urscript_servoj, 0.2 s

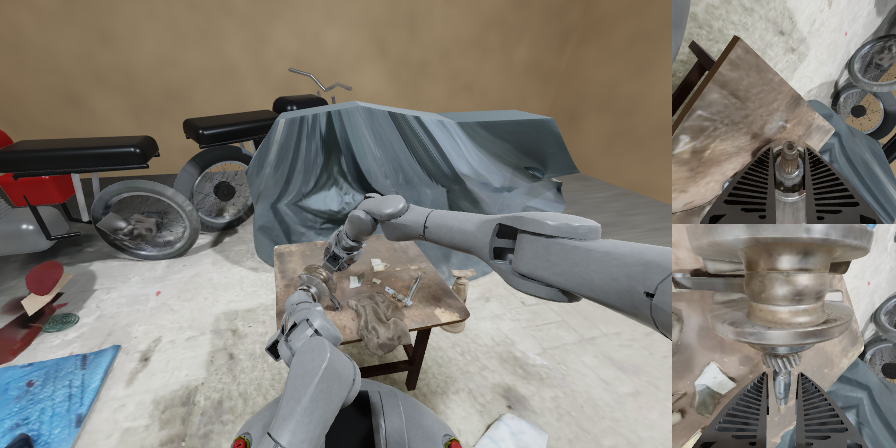R joints -1 -16 -85 -58 -37 6 46, 584 39 62, 51 25 -82, 39 79 48, 38. L joints 78 -4 34 -116 -109 -67 26, 411 122 60, 80 16 -58, 33 69 64, 38. Base. Camera -126 26 628, 86 0 -50, 1 -100 0
servoj([-0.0212, -0.2727, -1.4917, -1.0195, -0.6397, 0.0990, 0.7950]) # right
rq_move(175) # right
servoj([1.3558, -0.0683, 0.5892, -2.0168, -1.9013, -1.1630, 0.4488]) # left
rq_move(174) # left
set_base([0.000, 0.000, 0.0000])

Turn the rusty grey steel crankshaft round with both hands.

servoj([-0.0203, -0.2944, -1.4885, -1.0658, -0.6389, 0.0916, 0.8113]) # right
rq_move(140) # right
servoj([1.3645, -0.0660, 0.5999, -2.0339, -1.8849, -1.1688, 0.4531]) # left
rq_move(141) # left
set_base([0.000, 0.000, -0.0004])
